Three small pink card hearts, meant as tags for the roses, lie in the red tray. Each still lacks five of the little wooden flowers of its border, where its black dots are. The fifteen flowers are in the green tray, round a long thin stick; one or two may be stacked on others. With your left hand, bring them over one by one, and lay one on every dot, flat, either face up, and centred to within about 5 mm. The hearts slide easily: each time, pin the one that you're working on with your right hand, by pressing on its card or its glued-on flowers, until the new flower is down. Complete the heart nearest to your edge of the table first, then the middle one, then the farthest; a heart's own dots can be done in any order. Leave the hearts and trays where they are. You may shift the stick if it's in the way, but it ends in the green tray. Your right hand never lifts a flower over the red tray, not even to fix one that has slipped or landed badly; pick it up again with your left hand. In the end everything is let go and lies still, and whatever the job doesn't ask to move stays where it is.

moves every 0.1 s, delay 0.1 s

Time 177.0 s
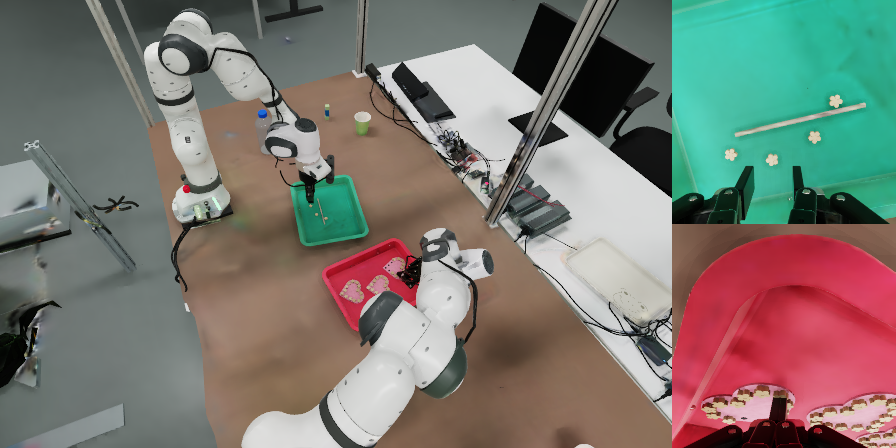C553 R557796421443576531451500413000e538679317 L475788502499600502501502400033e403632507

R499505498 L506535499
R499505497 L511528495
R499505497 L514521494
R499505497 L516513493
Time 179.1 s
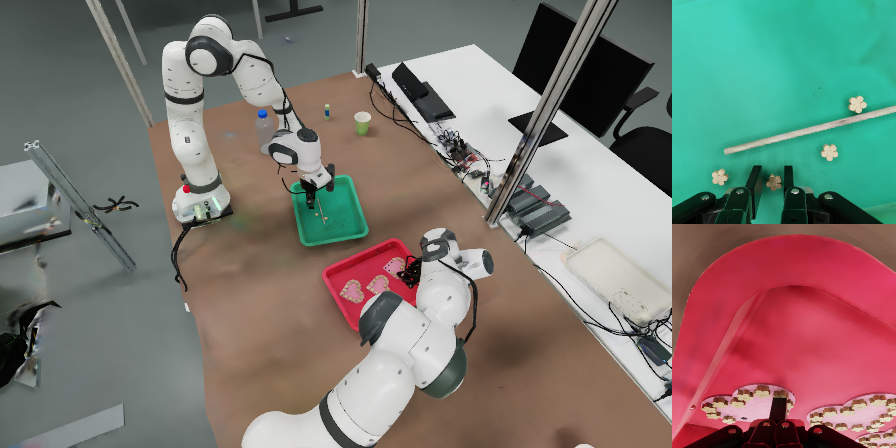C553 R557796421443576531451500413000e538679317 L477799502499600500500500400011e414637512

R499505497 L497499499500500500489
R499505498 L497499500500500500489
R499505497 L497499500500500500489
R499505497 L498499500
R499505497 L498499500
R499505498 L498499500
R499505497 L498499500
R499505498 L498492500
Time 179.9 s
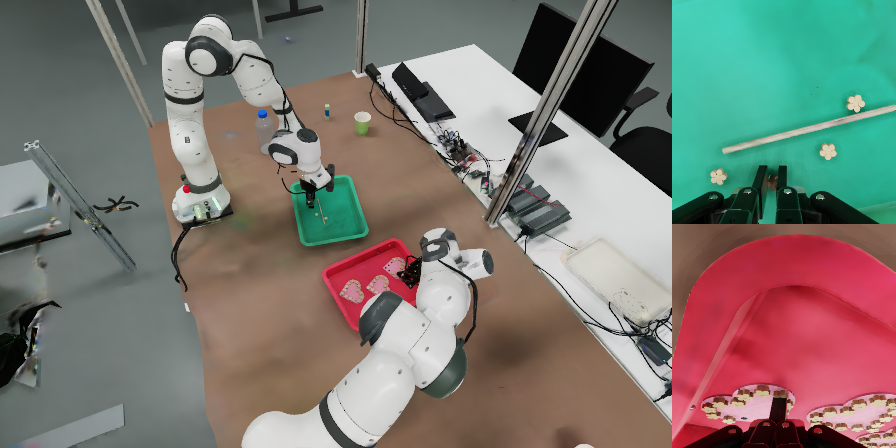C553 R557796421443576531451500413000e538679317 L477799502499600500500500400011e413637512

R499505498 L499485500
R499505497 L504466497500500498490
R499505497 L508450495500501496490
R499505497 L520446484501502495490
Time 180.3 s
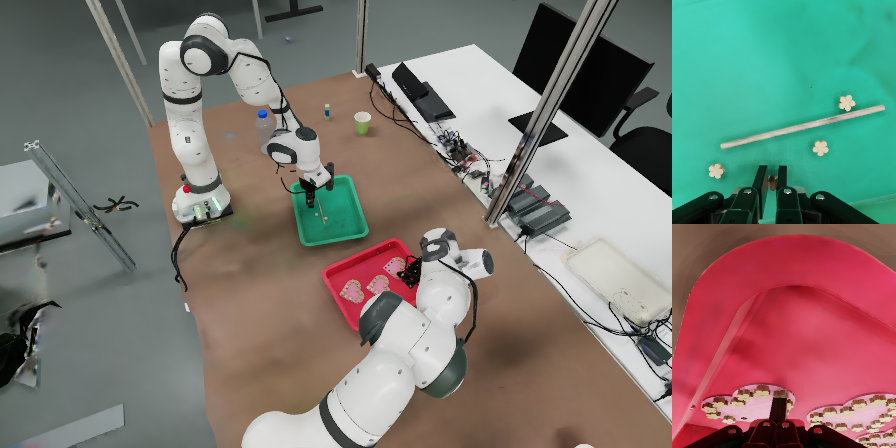C553 R557796421443576531451500413000e538679317 L478793500501600498501498400011e409635509

R499505498 L529449475502502494490
R499505498 L544465459502502493490
R499505497 L557480445500501493490
R499505497 L568493435499500493490
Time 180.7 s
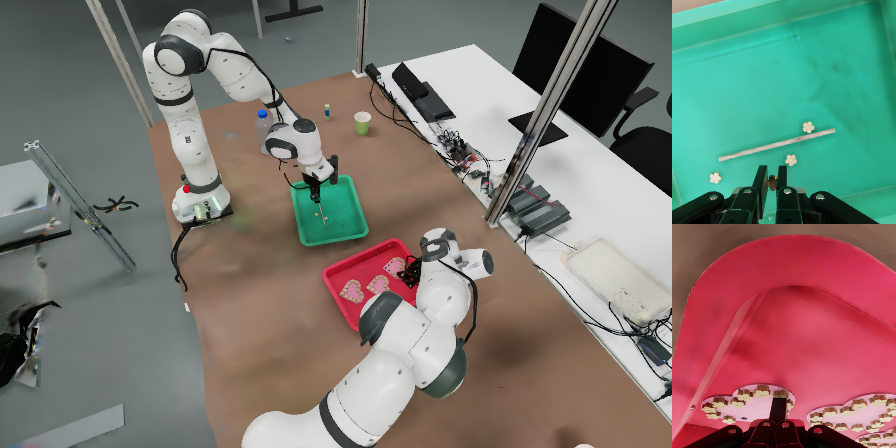C553 R557796421443576531451500413000e538679317 L488780490511599501499501400011e402632504

R499505497 L575502430498500493490
R499505497 L580509428498499493490
R499505497 L583513429497499493490
R499505498 L585515431498499493490
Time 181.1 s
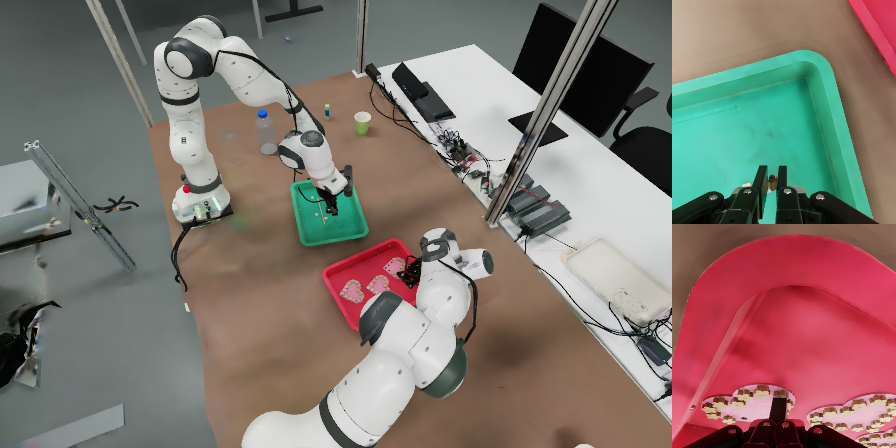C553 R557796421443576531451500413000e538679317 L506777469521598501498501400011e412636503

R499505497 L586515432498498493490
R499505498 L587515434500498493490
R499505497 L588516434500498493490
R499505497 L584526442501499493490
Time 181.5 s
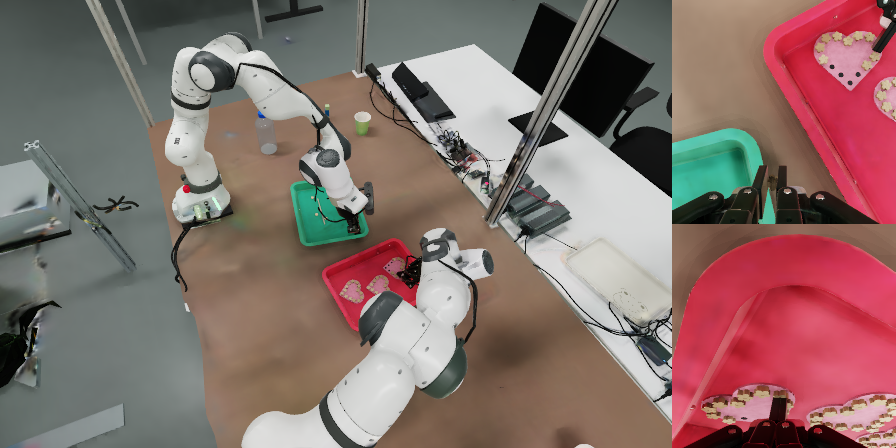C553 R557796421443576531451500413000e538679317 L527777449530595498498499400011e427646498

R499505497 L581537450501499493490
R499505498 L569549468502498495490
R499505498 L559556481502498496490
R499505497 L546552492502498498490
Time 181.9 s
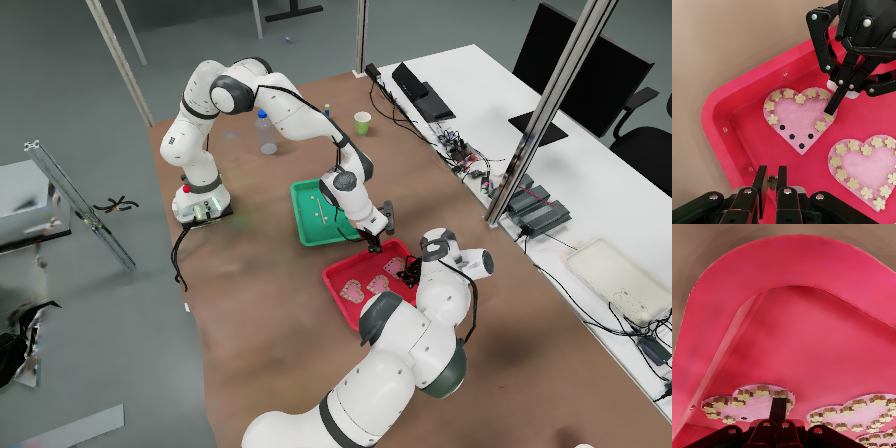C553 R557796421443576531451500413000e538679317 L543785436535593498498499400011e439658491

R499505497 L538544498
R499505497 L530531500
R499505497 L525521501
R499505497 L520514501
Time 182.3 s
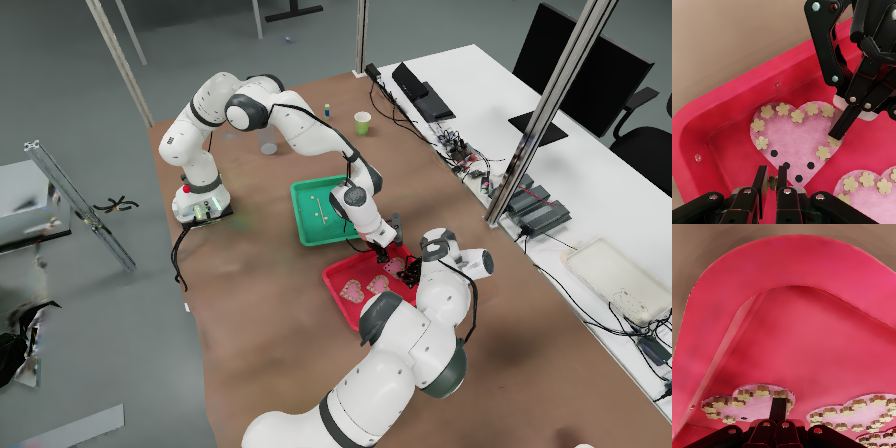C553 R557796421443576531451500413000e538679317 L549795435535594499499499400011e445667488

R499505497 L517510501
R499505498 L514509501
R499505498 L513509502
R499505497 L512509502
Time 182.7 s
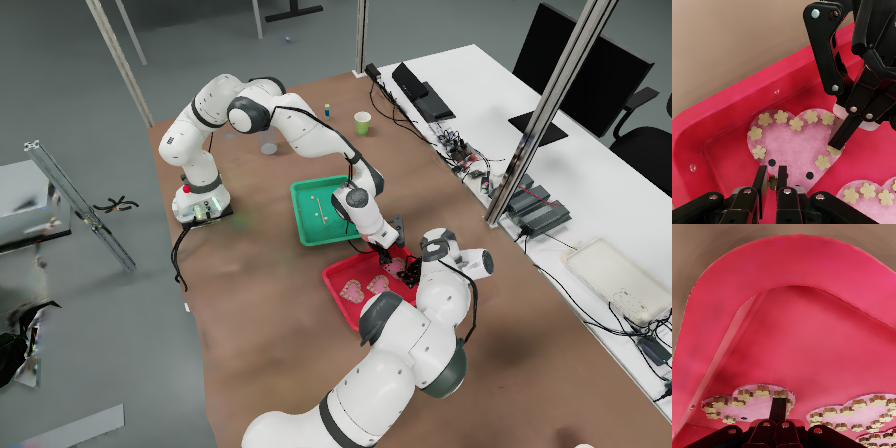C553 R557796421443576531451500413000e538679317 L550795434536593499499499400011e446669488

R499505497 L512510503
R499505497 L510509502
R499505497 L507507501
R499505498 L504504500
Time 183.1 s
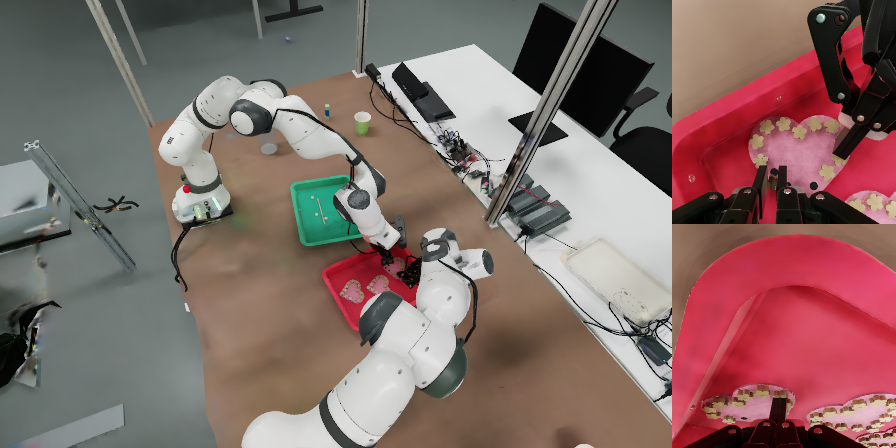C553 R557796421443576531451500413000e538679317 L552797435537593500499500400011e447671487

R499505497
R499505497
R499505497 L498499501
R499505497 L498499502
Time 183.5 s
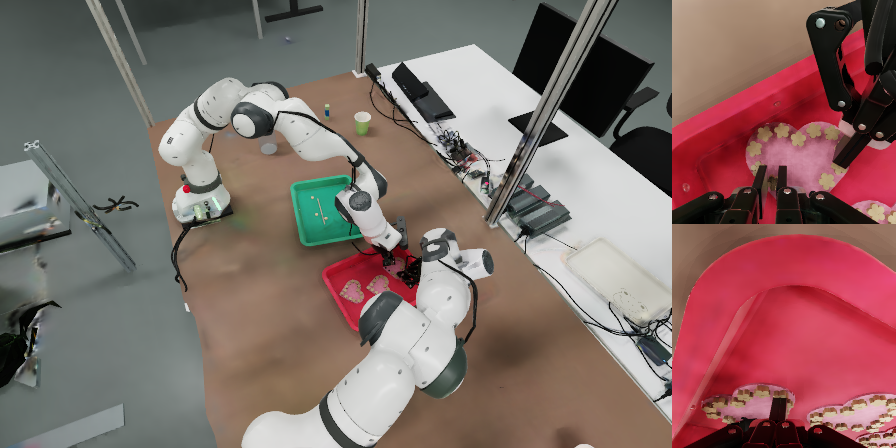C553 R557796421443576531451500413000e538679317 L553797435537593500499500400011e447672487

R499505497 L498499502
R499505498 L498499502
R499505497 L498499502
R499505497 L498499502
R499505497 L498499502
R499505497 L498499502
R499505497 L498499501
R499505497 L498499501
R499505497 L498499501
R499505497 L498499501
R499505497 L498499501
R499505497 L498499500
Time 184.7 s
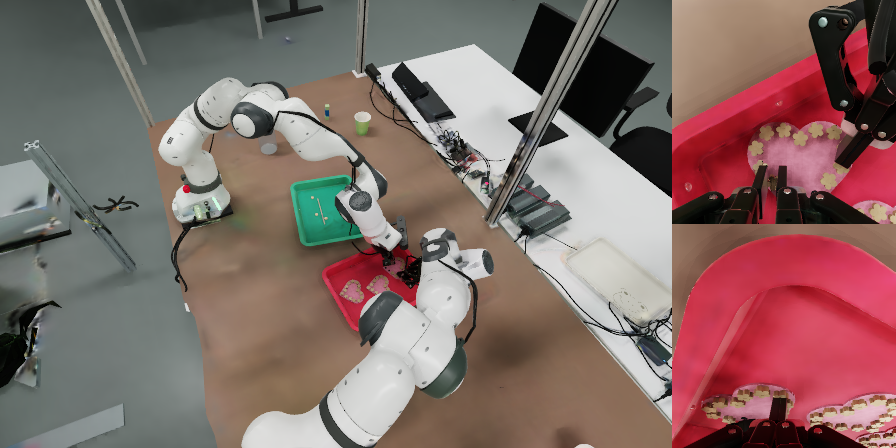C553 R557796421443576531451500413000e538679317 L553797435537593500500501400011e447672487

R499505497 L498499500499500500514
R499505497 L498499500499500500505
R499505497 L498499500499500500505
R499505497
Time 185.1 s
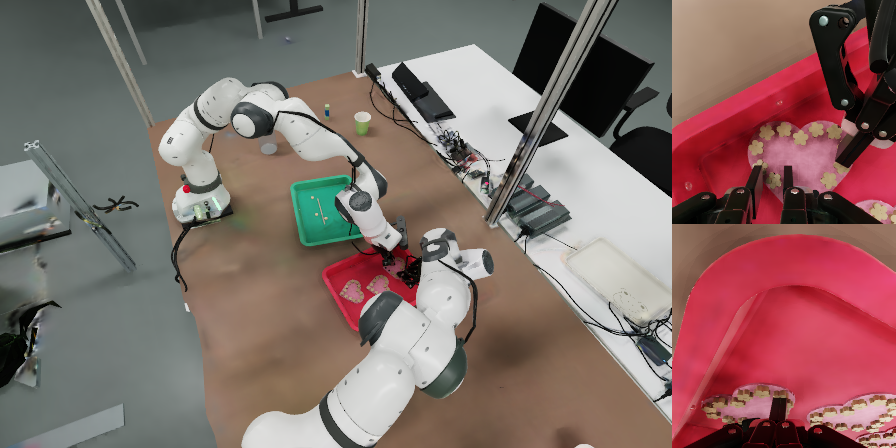C553 R557796421443576531451500413000e538679317 L553798435537593500500501400016e447672487

R499505497
R499505497
R499505497
R499505497
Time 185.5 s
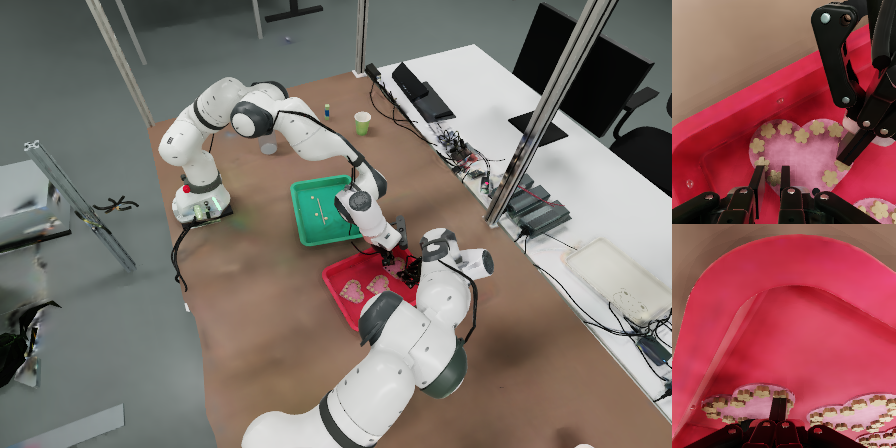C553 R557796421443576531451500413000e538679317 L553797435536593501500501400016e447671487

R499505497
R499505497 L500500498
R499505498 L500501498
R499505497 L497494499
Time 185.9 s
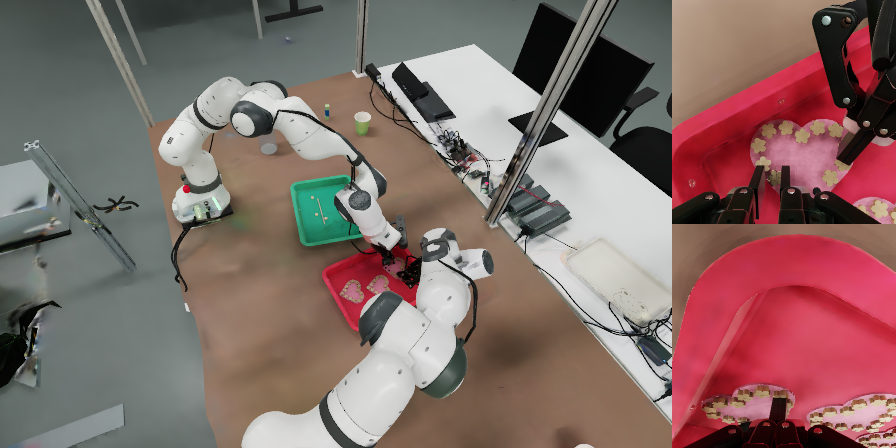C553 R557796421443576531451500413000e538679317 L553797435537593500500500400016e447671487

R499505497 L495488500
R499505497 L483472506500501502500
R499505497 L472459513501502504500
R499505497 L456460532501503506500
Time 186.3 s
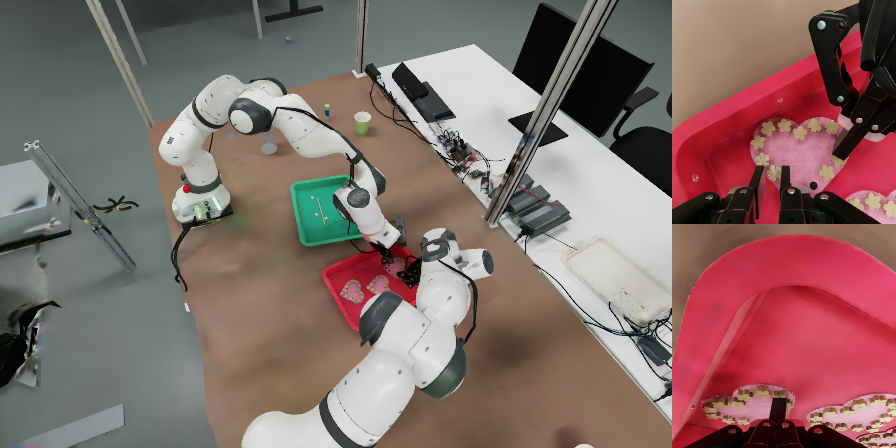C553 R557796421443576531451500413000e538679317 L551792435537593498500498400016e444666490

R499505497 L443465550503504508500
R499505497 L432478567503505510517
R499505497 L426488575503505511517
R499505497 L423494577502506511514
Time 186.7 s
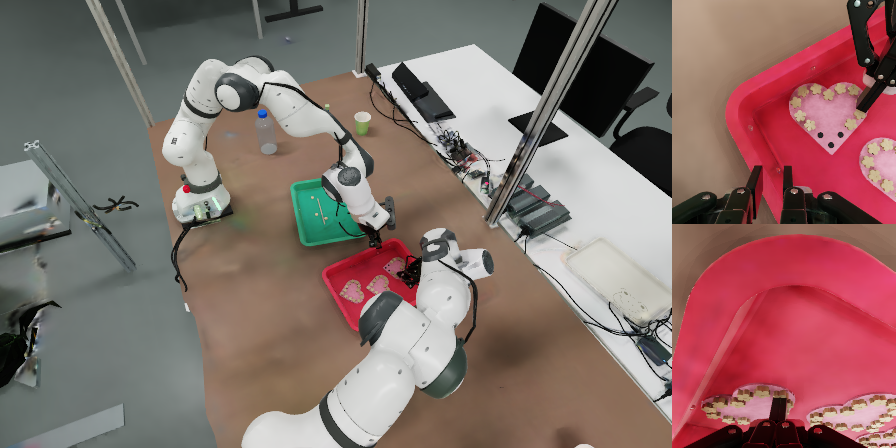C553 R557796421443576531451500413000e538679317 L536784451529596499497500400028e435653498

R499505497 L424496576502507511505
R499505497 L425495574501507511500
R499505497 L428494572501507510500
R499505497 L430492571501507509500
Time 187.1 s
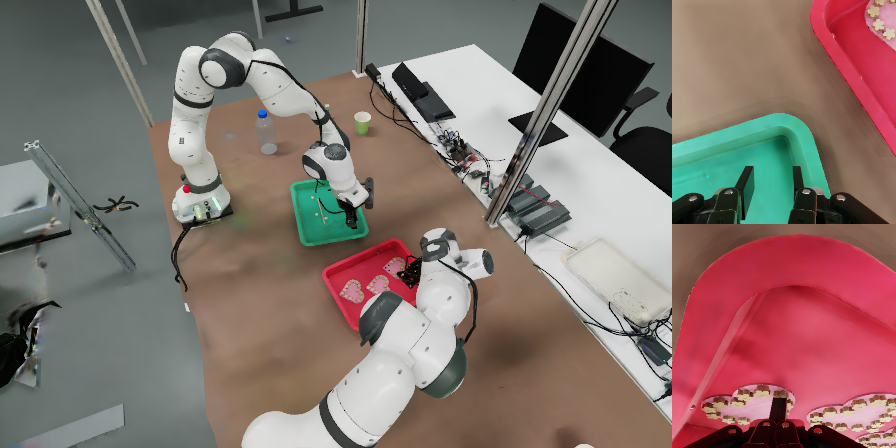C553 R557796421443576531451500413000e538679317 L514785474517599499493500400033e423643508

R499505497 L432492571501508509500
R499505497 L433492570502508508500
R499505497 L435491570502508508500
R499505497 L441499563502507507500
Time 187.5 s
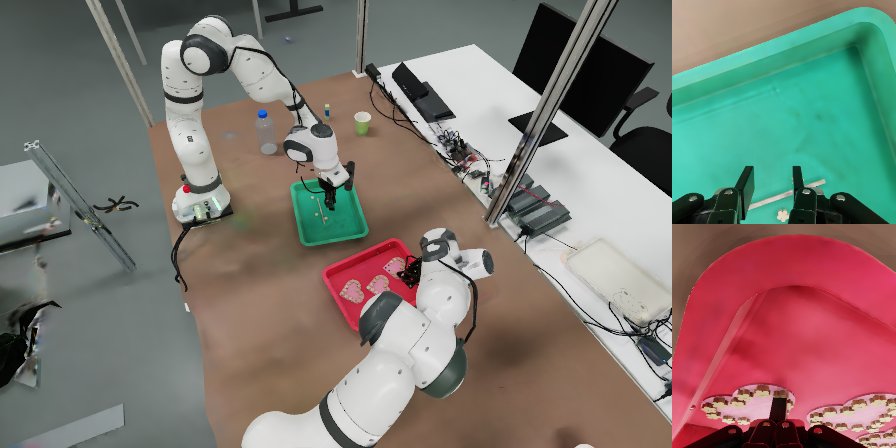C553 R557796421443576531451500413000e538679317 L494785496507600498489499401033e411636511

R499505498 L447506556502507507500
R499505497 L462519539501506506500
R499505497 L476530526500505504500
R499505497 L491531512500505502500
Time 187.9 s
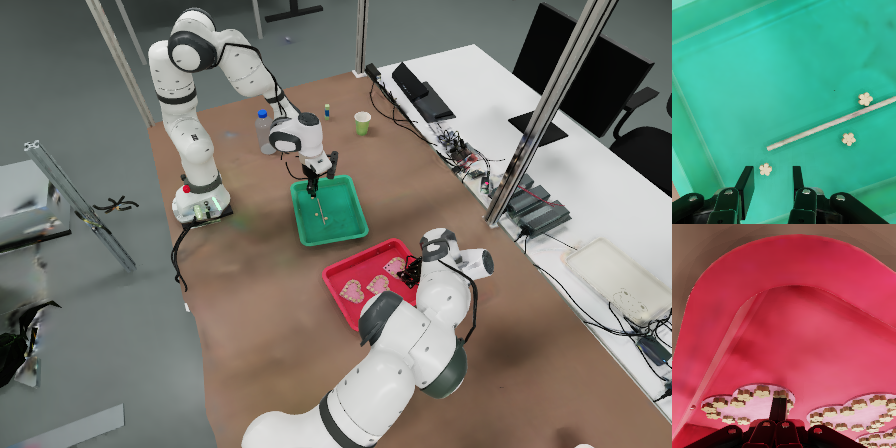C553 R557796421443576531451500413000e538679317 L477789512500600501486501401033e405633512

R499505497 L501531504499504501500
R499505497 L508525497498502500500
R499505497 L512520494
R499505497 L514512494
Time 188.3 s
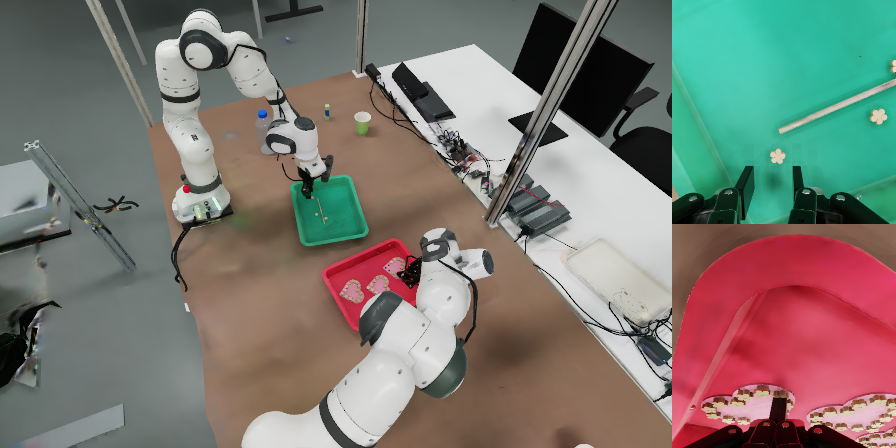C553 R557796421443576531451500413000e538679317 L474797514499600501484501401033e409635516

R499505497 L515507495
R499505497 L516504497
R499505497 L516503498
R499505497 L516503498
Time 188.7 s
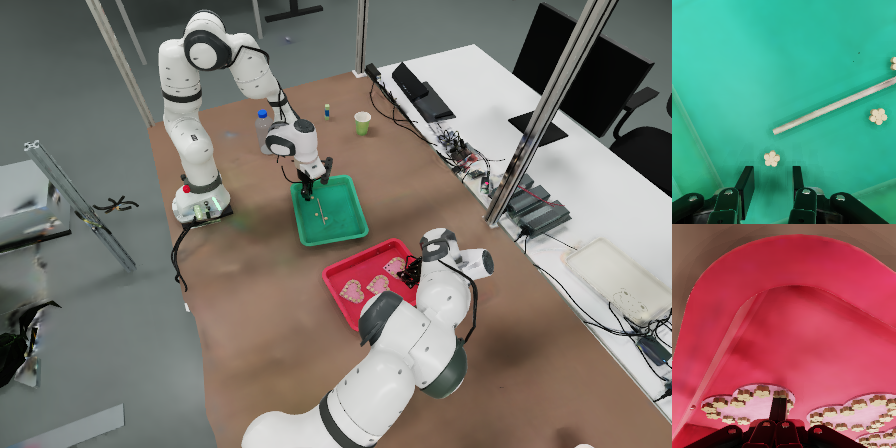C553 R557796421443576531451500413000e538679317 L474798513499600500484500401033e411636517

R499505497 L516503498
R499505498 L514503497
R499505497 L509504498
R499505497 L504503499
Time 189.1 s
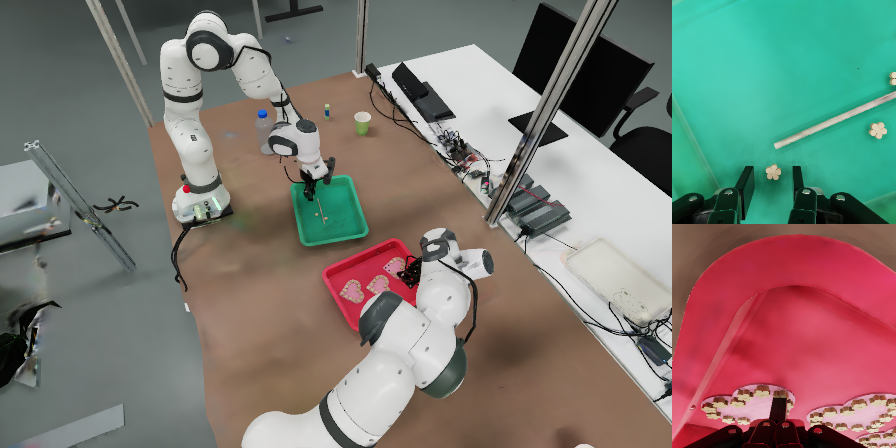C553 R557796421443576531451500413000e538679317 L478798513500600500483500402033e412637518

R499505497
R499505497
R499505497 L498498501
R499505497 L498498501
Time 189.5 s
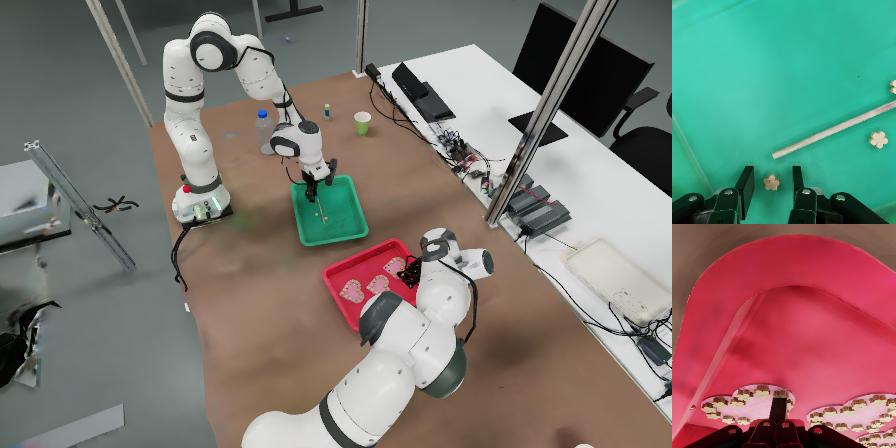C553 R557796421443576531451500413000e538679317 L478799512500600499483499401033e414638518

R499505497 L498498501
R499505497 L498497501
R499505497 L498496501
R499505497 L498496501501501501467
R499505497 L498496501501501501467
R499505497 L498497501501500500470
R499505497 L499497501500500500480
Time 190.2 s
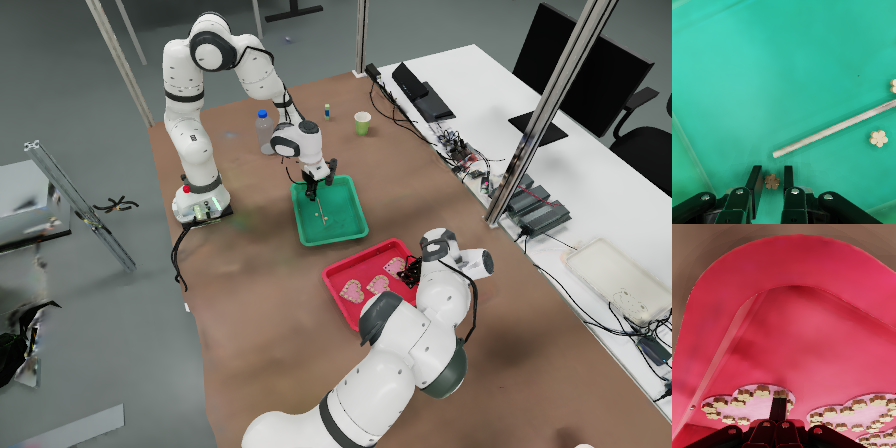C553 R557796421443576531451500413000e538679317 L478799512500600500483500402011e413638518

R499505497 L499498501500500500489
R499505497 L499498501500500500489
R499505497 L499498501500500500489
R499505497 L499498501
R499505497 L499498500
R499505497
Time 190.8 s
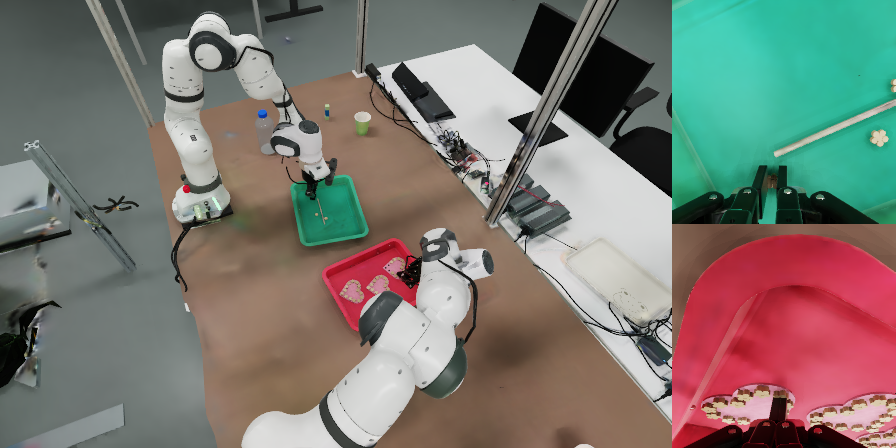C553 R557796421443576531451500413000e538679317 L478798513500600500483500402011e413637518

R499505497
R499505497 L498493499
R499505497 L498487499
R499505497 L501470497500500499490
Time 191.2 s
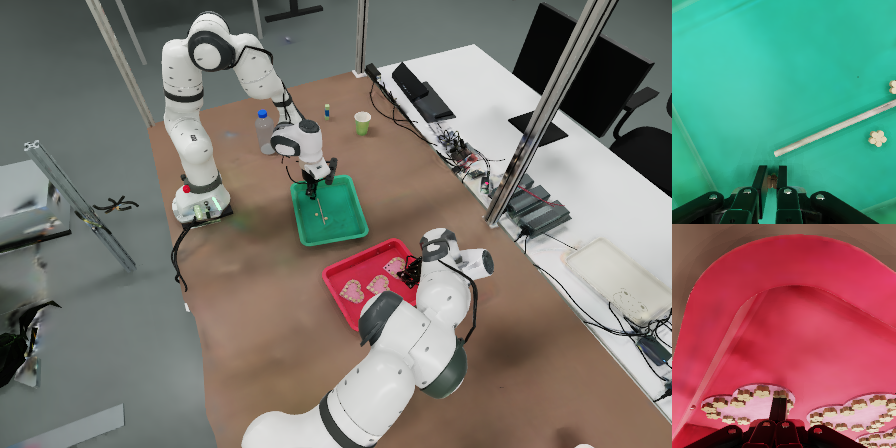C553 R557796421443576531451500413000e538679317 L478797512499600499483499401011e411636517

R499505497 L504455494500500497490
R499505497 L513451483501499495490
R499505497 L520453473502499493490
R499505497 L532467456502499492490
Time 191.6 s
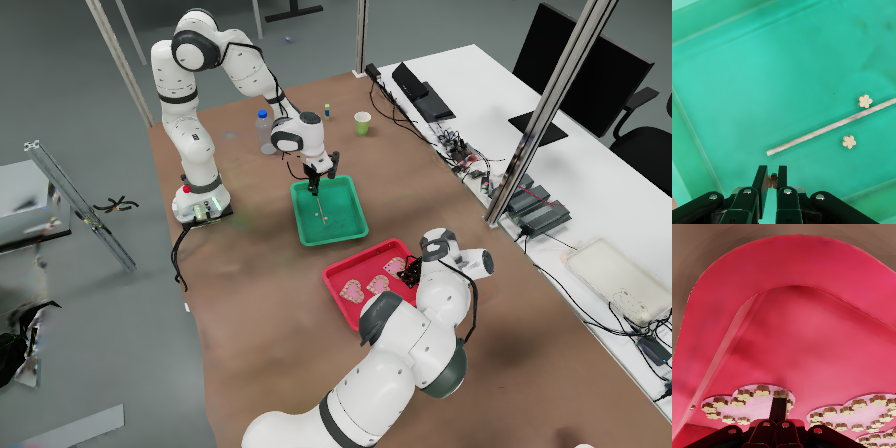C553 R557796421443576531451500413000e538679317 L483785508503600498485499401011e404633511

R499505497 L542482443501498492490
R499505497 L553493432499496492490
R499505497 L562500426498495491490
R499505497 L568506422496494491490
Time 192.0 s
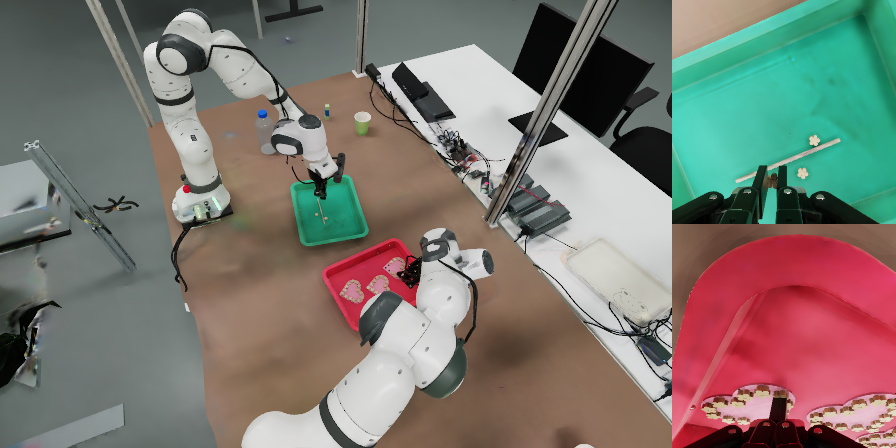C553 R557796421443576531451500413000e538679317 L494778491512599503486504401011e403633506

R499505497 L570511421495494491490
R499505497 L571514422494494491490
R499505497 L572516423494494491490
R499505497 L572517423495494491490
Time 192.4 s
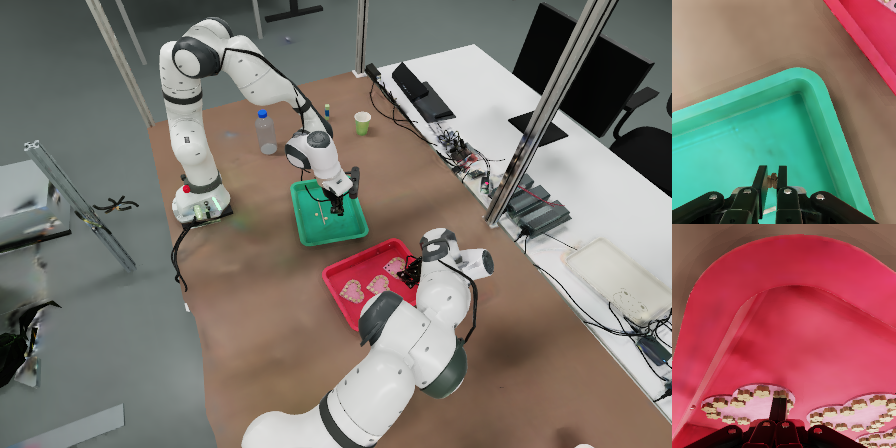C553 R557796421443576531451500413000e538679317 L511776469522598501491503400011e415638505

R499505497 L572517423496494491490
R499505497 L572519424497495492490
R499505497 L572521426498495493490
R499505497 L569532437499495493490
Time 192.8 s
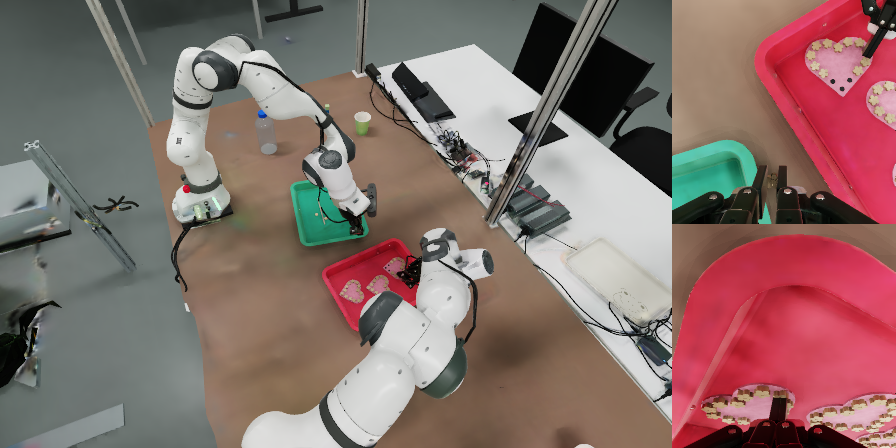C553 R557796421443576531451500413000e538679317 L528776446530595499495500400011e428647499

R499505497 L567544447500495493490
R499505497 L557555464500496495490
R499505497 L548561477500497496490
R499505497 L537556488500498497490
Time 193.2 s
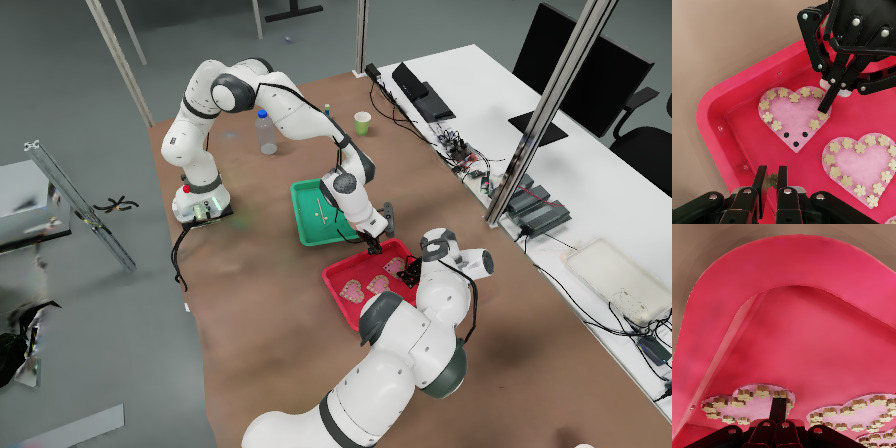C553 R557796421443576531451500413000e538679317 L542784434535594499498500400011e439658492

R499505497 L530547494
R499505497 L523534495
R499505497 L519525494
R499505497 L514519493500500497490
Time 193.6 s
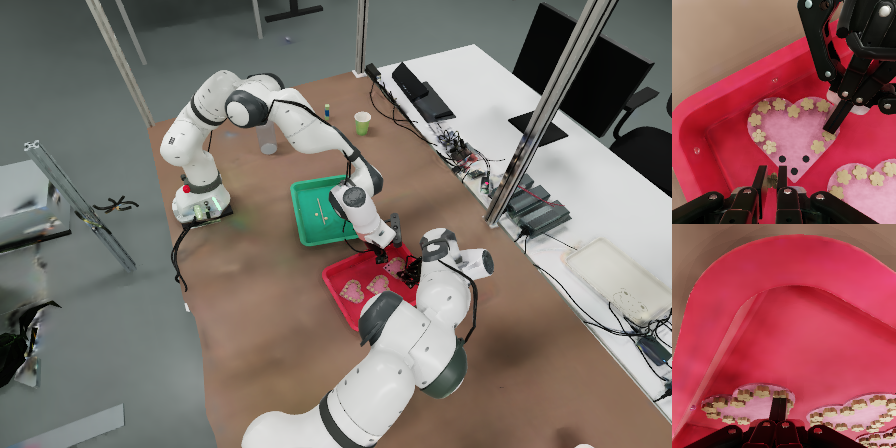C553 R557796421443576531451500413000e538679317 L547793434534594500500500400011e445666490

R499505497 L511516494
R499505497 L509515494
R499505497 L508515496
R499505497 L507515497
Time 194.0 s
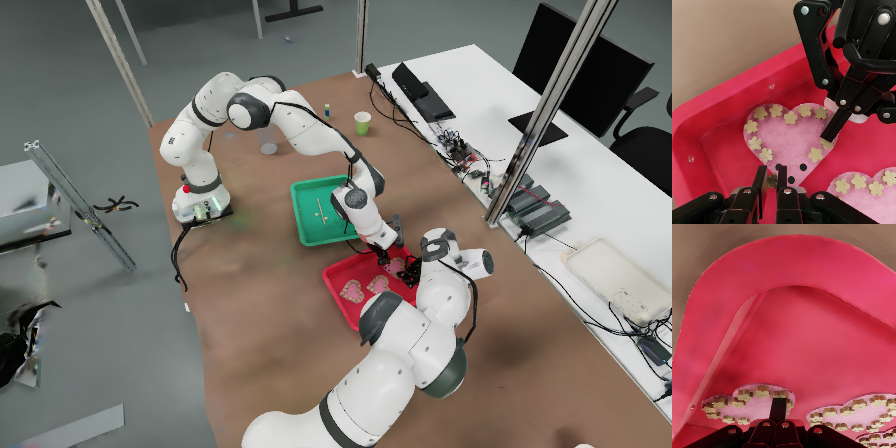C553 R557796421443576531451500413000e538679317 L548793433535594500500500400011e446668489

R499505497 L507516497
R499505497 L505515496
R499505497 L504511495
R499505497 L503505497
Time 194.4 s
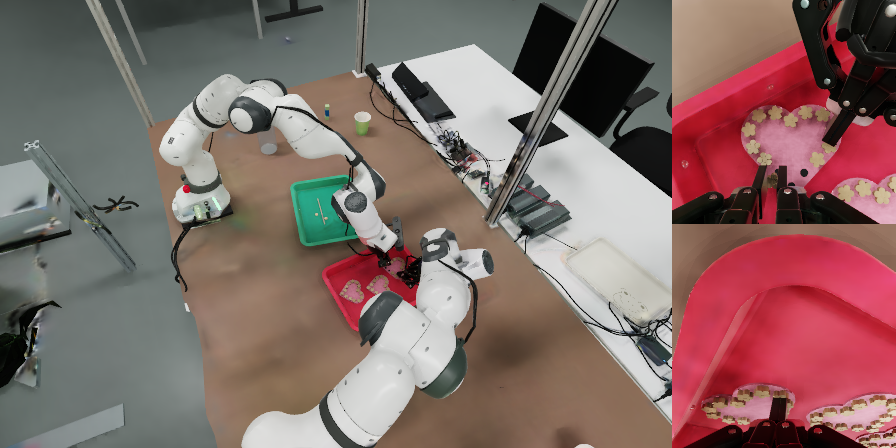C553 R557796421443576531451500413000e538679317 L549797432536593501499501400011e447670488

R499505497 L503500499
R499505497
R499505497
R499505497 L499498501
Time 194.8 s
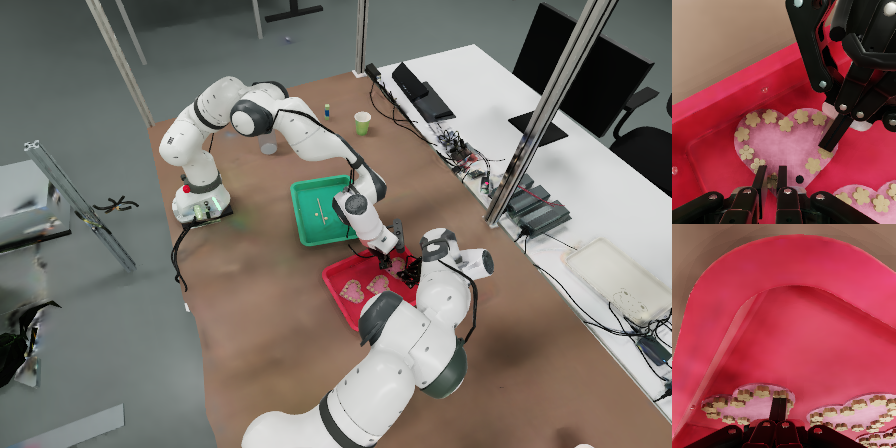C553 R557796421443576531451500413000e538679317 L550798432537593500499500400011e447671488

R499505497 L498498501
R499505497 L498498501
R499505497 L498499501
R499505497 L498499501
R499505497 L498499501
R499505497 L498499501
R499505497 L498499501
R499505497 L498499501
R499505497 L498499501
R499505497 L498499501
R499505497 L498499501
R499505497 L498499501
R499505497 L498499501500500500514
R499505497 L498499501500500500505
R499505497 L498499501500500500505
